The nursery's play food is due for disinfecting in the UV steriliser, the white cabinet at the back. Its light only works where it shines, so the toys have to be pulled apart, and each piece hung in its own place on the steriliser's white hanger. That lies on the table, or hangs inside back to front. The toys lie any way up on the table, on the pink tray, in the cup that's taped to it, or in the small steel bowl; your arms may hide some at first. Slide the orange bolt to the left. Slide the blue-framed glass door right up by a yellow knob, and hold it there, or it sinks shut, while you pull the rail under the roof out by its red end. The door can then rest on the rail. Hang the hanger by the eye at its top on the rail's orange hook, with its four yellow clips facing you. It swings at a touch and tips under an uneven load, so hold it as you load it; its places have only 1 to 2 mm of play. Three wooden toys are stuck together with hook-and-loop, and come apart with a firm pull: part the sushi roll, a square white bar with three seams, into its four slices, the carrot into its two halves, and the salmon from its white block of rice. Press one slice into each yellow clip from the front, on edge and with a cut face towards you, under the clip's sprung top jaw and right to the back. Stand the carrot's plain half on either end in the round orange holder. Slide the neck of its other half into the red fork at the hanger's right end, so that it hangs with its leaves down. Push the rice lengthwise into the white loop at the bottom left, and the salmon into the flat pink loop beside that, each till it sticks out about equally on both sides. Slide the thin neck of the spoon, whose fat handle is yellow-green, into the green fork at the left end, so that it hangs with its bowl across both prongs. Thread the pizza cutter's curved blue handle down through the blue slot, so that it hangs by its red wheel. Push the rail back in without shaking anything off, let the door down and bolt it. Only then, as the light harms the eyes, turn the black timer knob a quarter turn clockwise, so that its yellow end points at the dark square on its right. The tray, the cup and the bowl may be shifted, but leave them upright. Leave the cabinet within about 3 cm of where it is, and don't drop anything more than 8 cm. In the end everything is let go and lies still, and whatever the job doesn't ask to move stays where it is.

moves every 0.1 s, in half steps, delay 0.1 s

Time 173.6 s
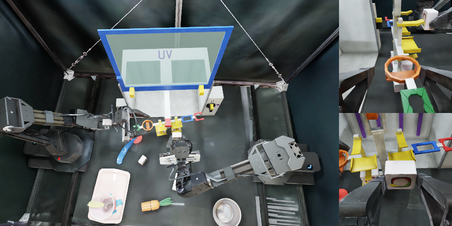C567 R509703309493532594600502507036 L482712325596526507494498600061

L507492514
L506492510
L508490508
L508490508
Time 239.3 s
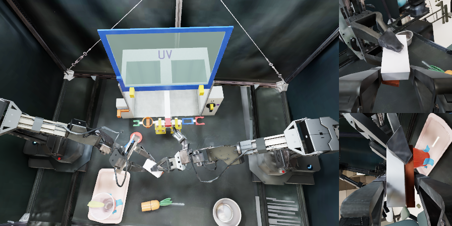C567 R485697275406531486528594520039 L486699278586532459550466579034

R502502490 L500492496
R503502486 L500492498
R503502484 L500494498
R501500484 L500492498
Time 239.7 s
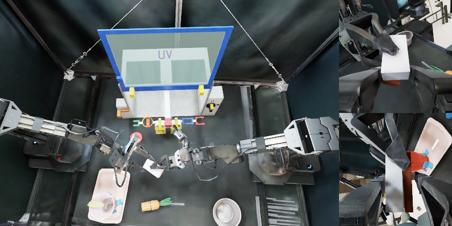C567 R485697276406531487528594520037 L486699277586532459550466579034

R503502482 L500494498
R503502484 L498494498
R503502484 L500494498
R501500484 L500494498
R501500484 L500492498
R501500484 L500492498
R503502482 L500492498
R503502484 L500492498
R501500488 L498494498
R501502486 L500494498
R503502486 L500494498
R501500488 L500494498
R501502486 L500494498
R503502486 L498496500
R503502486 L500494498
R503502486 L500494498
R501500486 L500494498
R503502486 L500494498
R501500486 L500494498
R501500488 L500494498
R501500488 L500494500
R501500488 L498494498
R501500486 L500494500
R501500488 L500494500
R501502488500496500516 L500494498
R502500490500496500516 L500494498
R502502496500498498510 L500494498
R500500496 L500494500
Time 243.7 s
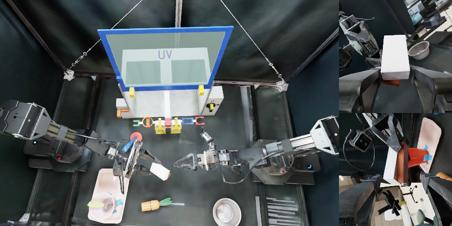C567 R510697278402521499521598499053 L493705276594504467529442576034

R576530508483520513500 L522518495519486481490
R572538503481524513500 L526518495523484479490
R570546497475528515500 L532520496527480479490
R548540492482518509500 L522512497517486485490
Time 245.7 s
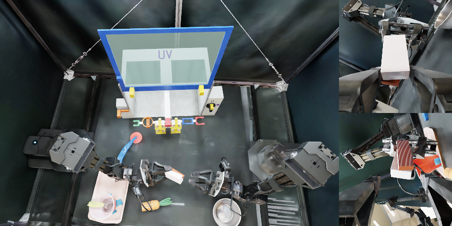C567 R522713269405506530495593464053 L506718275599485497488410543034

L502490498
L500490498
L500490498
L500490498
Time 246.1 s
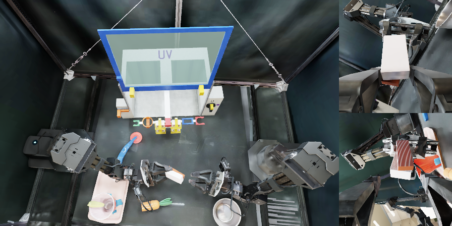C567 R522713269405506530494593464053 L506718275599484497487410543034

L500490498
L500490498
L500490498
L500490498
L500492498
L502490498
L502492498
L500492500
L500492500
L500492500
L500492500
L500494500
L500492500
L500492500
L500492500
L502494500
L500494500
L502494500
L502494500
L500494500
L500494500
L500494502
L500494502
L500494500
L500494500
L500496500
R500502500 L500494500
R498504500498500500500 L500494502
R496508500498498500500 L500494502
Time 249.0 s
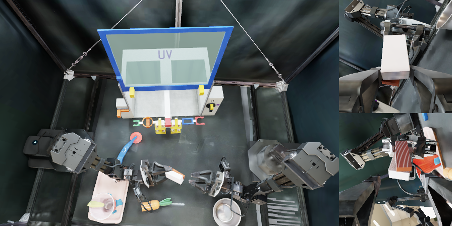C567 R522713268405506530495593464053 L506718274599484497487410542034

R494508502 L500494500
R490508500498498502500 L500494502
R478506509 L500494500
R471504511 L500494500
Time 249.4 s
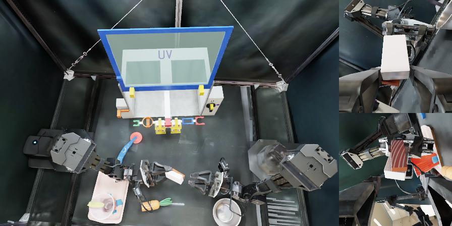C567 R521715268404506528495593463053 L506718274599484497487410542034

R473500511 L500494502
R476500509 L500494500
R478500505 L500494500
R478500507 L500494500
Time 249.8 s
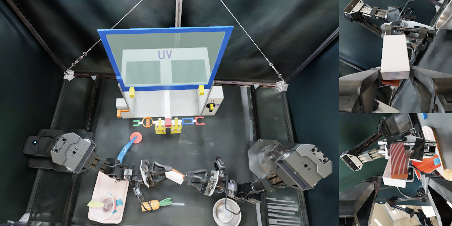C567 R517715269404506528494593463053 L506718274599484497487410542034

R478500509 L500494500
R480500507 L500494500
R484500507 L500494500
R486500505 L500494502
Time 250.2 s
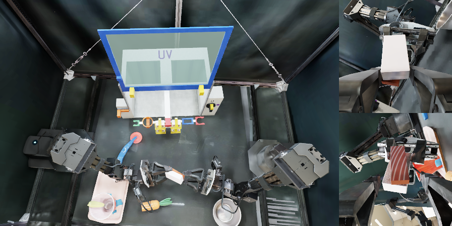C567 R514716270404506528494592462053 L506718274599484497487410542034

R490500502 L500496500
R494500502
R494498502
R496500502
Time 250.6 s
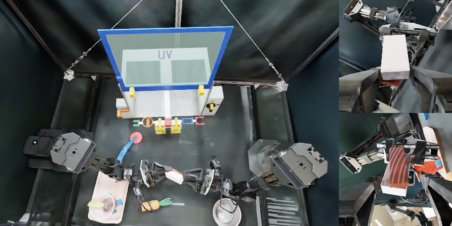C567 R513716270404506528494592462053 L506717274599483497486411543034

R496498504
R496498500
R496498502
R498500504 L500496502
hold
R496500504
L500504502
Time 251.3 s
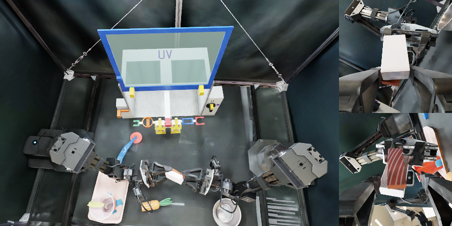C567 R513716270404506528494593463053 L506716274598483497486411543034

R496500504 L500504502
L500504502
R498498504
L500504500
L500504502
hold
L500504502
hold
L500504502
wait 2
L500504500
L500504502
hold
R500496498
R500494500500498502500
R500490500500500504500
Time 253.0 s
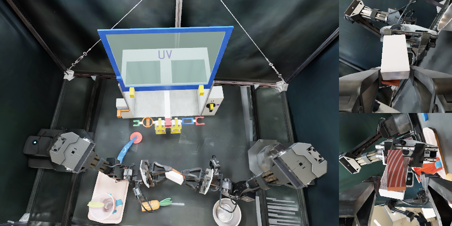C567 R512716271404506528495593463053 L506716274598483497486411543034

R500486502500500506500
R502488502
R500490502
R500494502
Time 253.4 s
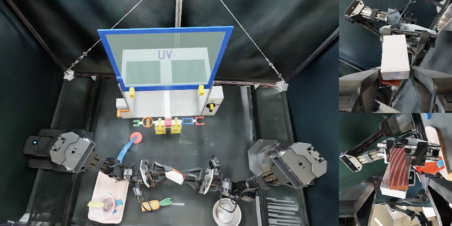C567 R512715271404504528493593464053 L506716274598483497486411543034

R502496502
R502498504
hold
R502498502498500500460
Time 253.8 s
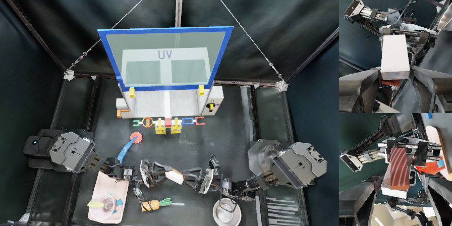C567 R512714271404504528493593464053 L506716274598483497486411543034

R502498500498500500460
R502500500498500500460
R502504500500500500466
R502504500500500500466
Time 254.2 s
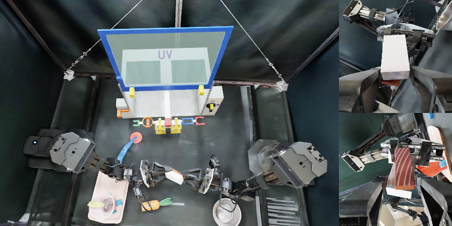C567 R512714271404503528492593464035 L506717274599484496487410543033

R502504500498500498466
R502504500
R502506500
R502506500
R502506500
R502506500
R502506500
R502504500
R502504500
R502504498
R502504500
R502504500
R502506500
R502504500
R502504500
R502504500
R502504500
R502504498
R502504498
R502504498
R502502498
R502504500
R502504498
R502504498
R502504500
R502506498
R502504498
R502504498
hold
R502504498
R502506498500500500514
R502506498502500498512
R502506498502498498510
R502502496 L500504492
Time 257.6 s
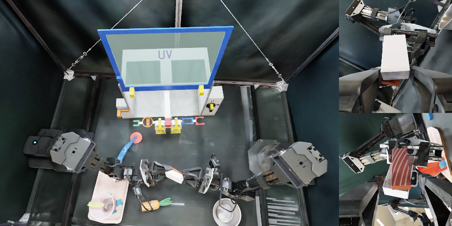C567 R512714272404504529492593463046 L506716275598482497485411543033

R502502496 L500504496
L500504496
R502502500502500500500 L500504496
R504504502 L500504496
R504504504502502500500 L500504496
R504504504 L500504496
R504504502502502500500 L500504496
R506504500 L500504496
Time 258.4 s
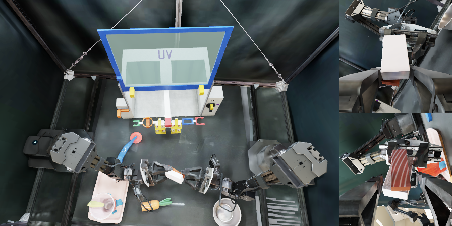C567 R512714272405504530492593463046 L506716275598482497485411543033

R504502498502500500460 L500506494
R504500498502500500460 L500506494
R504500498502500500467 L500504494
R502500498502500500477 L500504494
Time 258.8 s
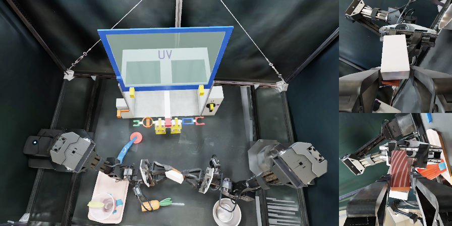C567 R513715272405504530492592463024 L506716275598482497485411543033

R502500498502500500477 L500504494
R502500498502500500477 L500504494
L500504494
L500504494
L500504494
L500502494
L498502496
hold
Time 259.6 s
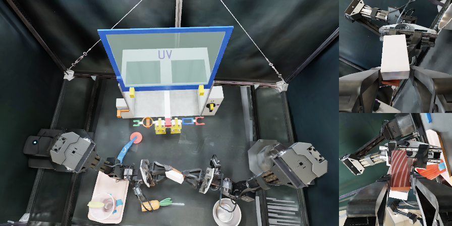C567 R513715272405504531492593463024 L507717275599483497486411543033

L498502496
hold
R500500500496500502490
R500500498492500504490
R502500500485502511490
R502504502479502513490
R502504500477504515490
R502506502475504515490
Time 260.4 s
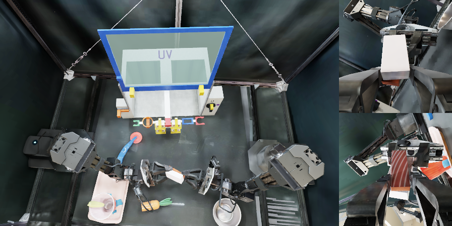C567 R513715272405501531486588455024 L507717275599484497486411543033

R504504502475504515490
R506504504477504513490
R514506507482504509490
R520508509490502506490
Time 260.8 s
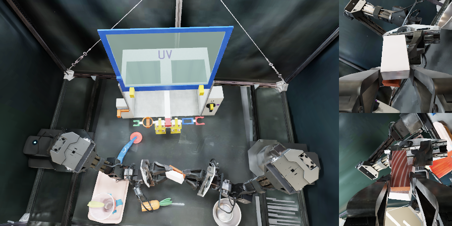C567 R514716273406498534478580444024 L507717274599484497487411543033

R534508506
R546508504 L500500506
R558504491500500496490
R561500485502500494490 L498502502
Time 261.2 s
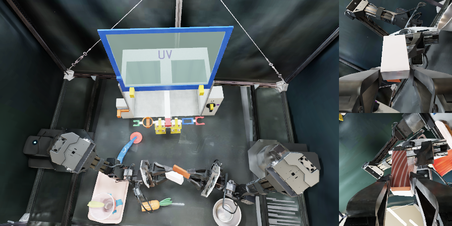C567 R521717273406497534477579444024 L506717274598483497486411543033

R548496490507504486490 L486506511494502508490
R530496499513506477490 L477508519489504517490
R514500509517508469490 L465514528479506525490
R507502514518510465490 L460516538473506531490
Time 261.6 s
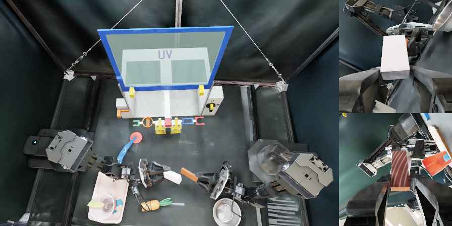C567 R527717271407505537486586452024 L503718275599490494494413549033

R503504512520510463490 L458522542472506535490
R500504508520510463490 L456524540474506537490
R496502506518510463490 L458526538474508535490
R494500506516508465490 L460526536472508535490
